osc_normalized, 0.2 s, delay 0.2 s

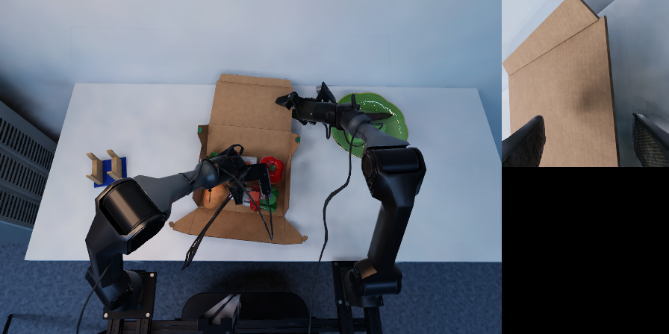R 519 -134 53, 50 64 -58, -14 -61 -78, 64. L 276 22 15, 13 -1 -99, 98 15 13, 0. Camera -2 -2 863, 36 -2 -93, -1 -100 2

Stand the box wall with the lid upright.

[-0.049, 0.044, 0.155, 0.011, -0.139, 0.094, -0.28, 0.000, 0.000, 0.000, 0.000, 0.000, 0.000, 1.00]
